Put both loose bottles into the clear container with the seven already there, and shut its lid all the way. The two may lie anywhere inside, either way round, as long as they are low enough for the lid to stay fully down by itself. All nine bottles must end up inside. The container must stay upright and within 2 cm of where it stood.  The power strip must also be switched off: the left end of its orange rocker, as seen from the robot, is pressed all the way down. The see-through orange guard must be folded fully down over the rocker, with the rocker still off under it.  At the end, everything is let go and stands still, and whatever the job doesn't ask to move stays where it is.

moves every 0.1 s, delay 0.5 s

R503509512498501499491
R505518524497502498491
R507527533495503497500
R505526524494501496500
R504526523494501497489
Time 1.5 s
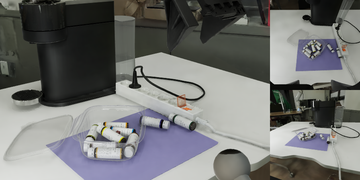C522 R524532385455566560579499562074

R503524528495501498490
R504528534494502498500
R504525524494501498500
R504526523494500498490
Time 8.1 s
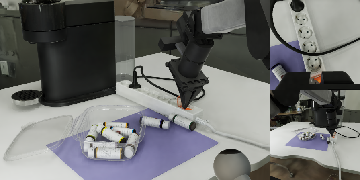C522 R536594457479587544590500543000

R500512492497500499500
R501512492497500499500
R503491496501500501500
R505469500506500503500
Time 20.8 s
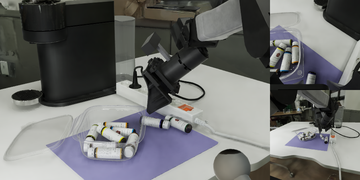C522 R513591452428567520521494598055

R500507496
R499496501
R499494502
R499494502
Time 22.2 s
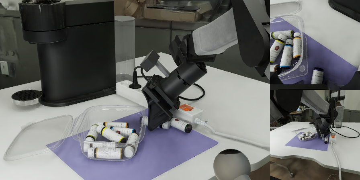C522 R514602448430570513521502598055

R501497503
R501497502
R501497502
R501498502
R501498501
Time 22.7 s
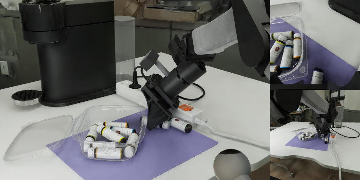C522 R513601448430570514521502598055

R501498501
R501498501501507500486
R500497501501513500486
R503499494497517500492
R503500490494518499500
R501501489494513499462
R501502490494508499467
R501502491495504499479
R501502492496503499481
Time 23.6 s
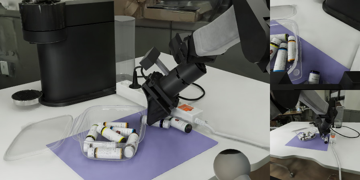C522 R513600452430567523527496596038

R501502492497502499481
R501502492497501499481
R503487493
R505472495499501499490
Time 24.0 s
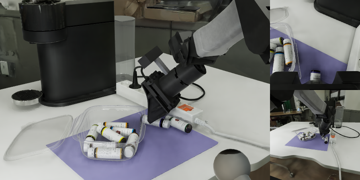C522 R513600451433568529538498592020

R507455498501499500490
R508442502503498501490
R508435504505496502490
R505431508508494503490
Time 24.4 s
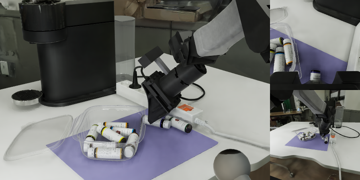C522 R514600450434569529540500592020

R494441501508491504490
R483452494508489505490
R482468493506490505490
R474481486504489504490
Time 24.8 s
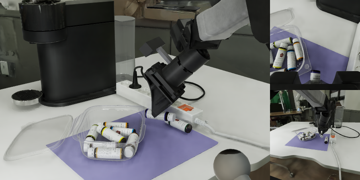C522 R516591445436573524540505592020

R466488478503488504490
R461491471502487503490
R459493468502487504490
R461493470502488504490
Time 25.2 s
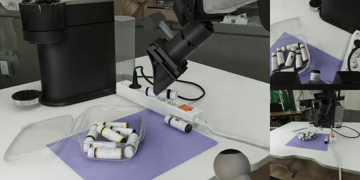C522 R516576444434572523535502594020

R464495470501489503490
R465497470501489503490
R464498470501488503490
R468498473500489503490
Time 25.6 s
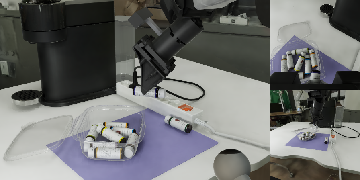C522 R506574437432571517526501597020

R472508478500491503490
R475518482500492503490
R484529488499494502490
R489535492498496501490
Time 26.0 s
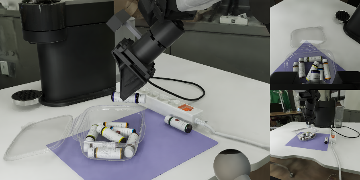C522 R495574427430570511515501599020

R494539495497497501490
R498536495496498500490
R500541493494498499490
R499542493494497498490
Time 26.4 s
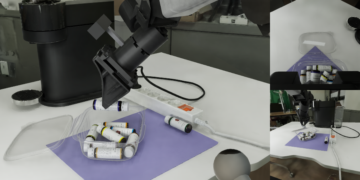C522 R485576420428569506507499600020

R499542493494497498490
R499541493494497498490
R498537493495497499490
R498536493495497499490
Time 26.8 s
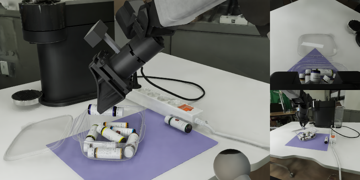C522 R483579421426567508506495600020

R499536493495497499490
R499537492495497499490
R499536492495497499490
R500533491494497499490
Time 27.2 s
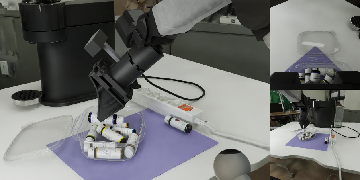C522 R483584421427567507506496600020

R500529491495497499490
R500527491495497499490
R499526491495497499490
R499525492495497499490
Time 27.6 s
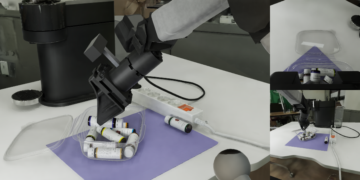C522 R483586422426567507506496600020

R499523493496498499490
R499514495498498500490
R499503498
hold
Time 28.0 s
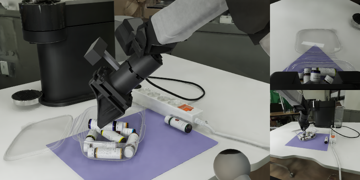C522 R483588421426567507506497600020

hold
hold
hold
R500500500500500500518
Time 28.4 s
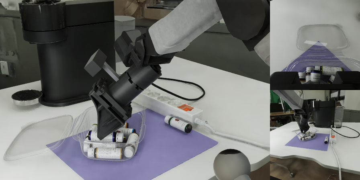C522 R483594419427568503504500600020

R500500500500500500518
R505481501500501500517
R509461502
R512445504
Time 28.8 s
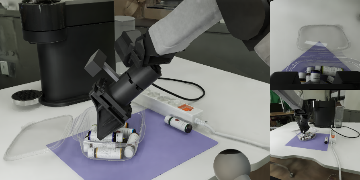C522 R483594419427568502503500600020

R509425512505501503500
R501426520510501506500
R508429528512506507500
R519439526510511504500
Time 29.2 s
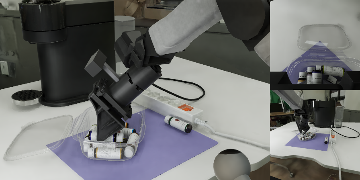C522 R484595418428569500503503600037

R533454525508518500500
R544466525507524497500
R550477524505527495500
R553483524503529494500
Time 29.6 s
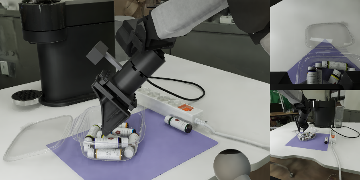C522 R486586415430571496503507600037

R540483519503522496500
R540481520504523496500
R542479521505524496500
R535477518505520497500
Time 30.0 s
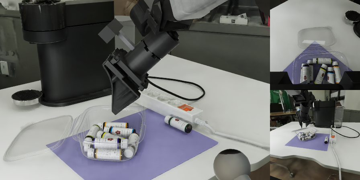C522 R494577420430570510516501599037

R540477521506522497500
R544478522506524496500
R537479517505521497500
R541480519505523496500
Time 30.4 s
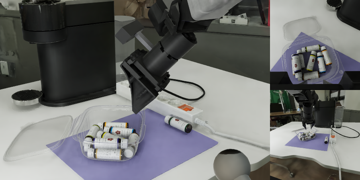C522 R505579424437574524535500594037

R545479520506525496500
R537479517506520497500
R537484518506522497500
R536490519506523496500
